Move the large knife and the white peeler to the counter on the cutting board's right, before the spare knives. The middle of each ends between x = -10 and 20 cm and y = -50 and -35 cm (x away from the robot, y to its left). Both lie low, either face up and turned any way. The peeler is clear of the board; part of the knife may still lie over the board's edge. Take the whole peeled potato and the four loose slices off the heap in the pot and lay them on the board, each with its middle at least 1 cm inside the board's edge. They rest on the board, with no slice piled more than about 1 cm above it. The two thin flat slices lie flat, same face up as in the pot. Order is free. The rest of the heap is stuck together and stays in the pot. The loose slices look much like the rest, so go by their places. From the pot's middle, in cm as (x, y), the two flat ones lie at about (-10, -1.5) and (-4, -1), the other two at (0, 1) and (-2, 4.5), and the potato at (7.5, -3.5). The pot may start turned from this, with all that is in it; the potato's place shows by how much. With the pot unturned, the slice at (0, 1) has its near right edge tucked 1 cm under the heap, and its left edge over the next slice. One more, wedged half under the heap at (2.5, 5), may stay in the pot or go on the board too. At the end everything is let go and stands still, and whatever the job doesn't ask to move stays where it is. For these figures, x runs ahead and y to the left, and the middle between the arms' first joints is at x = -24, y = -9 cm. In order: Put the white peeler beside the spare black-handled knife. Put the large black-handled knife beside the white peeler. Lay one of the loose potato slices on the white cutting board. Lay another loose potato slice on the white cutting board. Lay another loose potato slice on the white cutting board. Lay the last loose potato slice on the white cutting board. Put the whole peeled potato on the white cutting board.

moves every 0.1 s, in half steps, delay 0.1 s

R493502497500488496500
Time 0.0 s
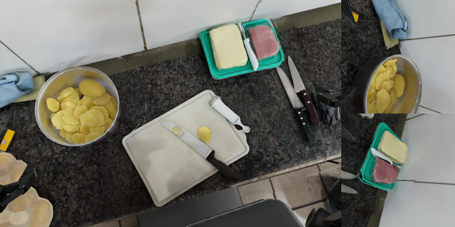C577 R607692327450556566580501560095e604685218 L394697267510561578599499488096e444679162

R484506492499476488500
R477510489498460481500e578470490
R469514485498450477500e598456494
R475520479496446471500
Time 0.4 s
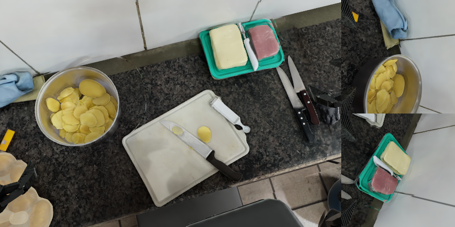C577 R602693326440561552561493579095e613681218 L394697267510561578599499488096e444679162

R470520479495444473500
R468516483495444473500
R468514485497444474500e585432536
R467510486499444475500e587422541
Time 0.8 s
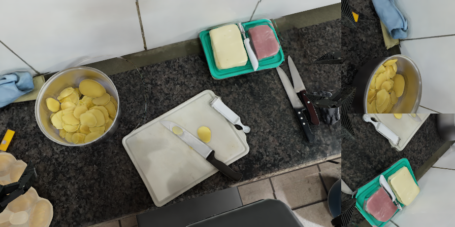C577 R594696322436572526524486596095e628672224 L394697267510561578599499488096e444679162

R476518480497444470500
R474518481496444471500
R469512485498444472500e546422571
R469510490499444473500e543414576
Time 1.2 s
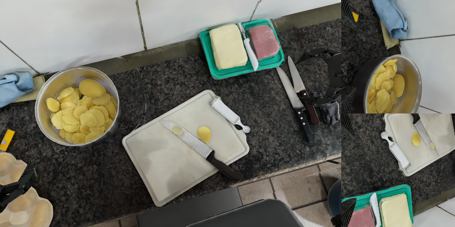C577 R587699318446584501482488598095e639659235 L394697267510561578599499488096e444679162

R476512486499442471500
R474512490498444472500
R472508493499444475500e486460584
R467506495504444482500e480472570
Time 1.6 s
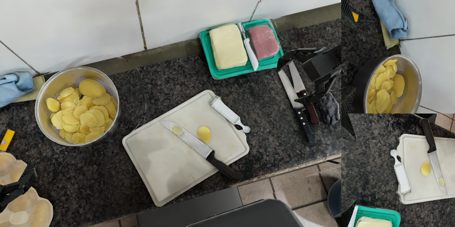C577 R581703314467592480443497582095e641649249 L394697267510561578599499488096e444679162

R469506496510442487500
R462512495514442493492
R455516492513442500492
R456518490514440502488e477496535
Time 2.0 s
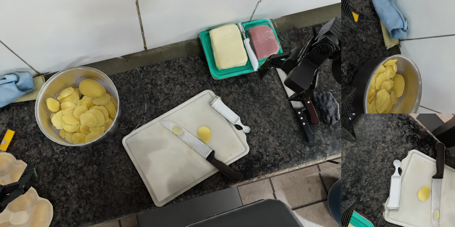C577 R575706312482596477414496551090e636648258 L394697267510561578599499488096e444679162

R459520489515440501491e478490536
R467518491514442498489
R462518491513442500493
R457522488515442501490
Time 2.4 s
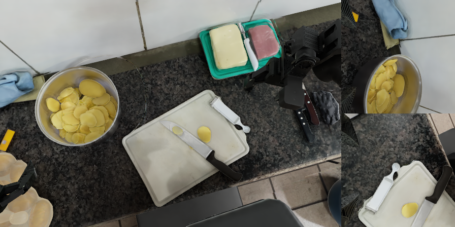C577 R568711309491598481401493509078e630649265 L394697267510561578599499488096e444679162

R457522488515440501493e468496535
R457522488513440502490e469488538
R463518494513440500493
R461520493515442501490
